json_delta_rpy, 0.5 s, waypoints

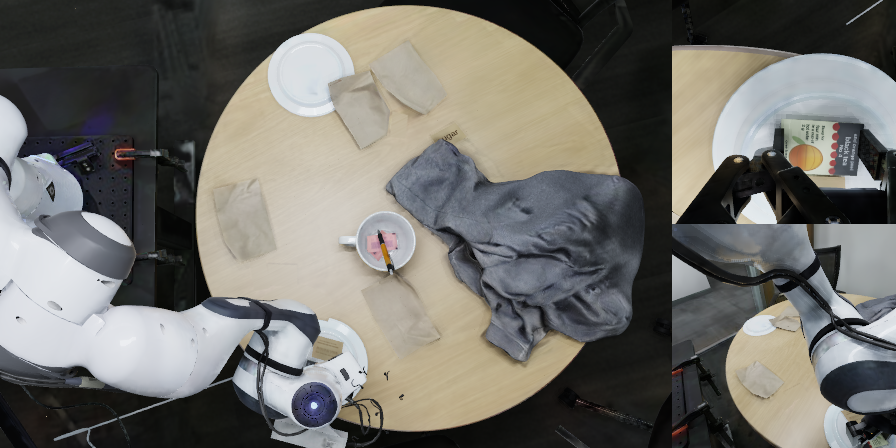R 511 -367 25, -1 0 -100, -95 30 0, 62. Camera 552 -211 1381, 0 12 -99, 100 -4 0

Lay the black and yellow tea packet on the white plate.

{"arm": {"position": {"x": -2.0, "y": 1.0, "z": 0.0}, "rotation": {"roll": 0.1, "pitch": 0.1, "yaw": 0.0}, "grip": 0.54}}
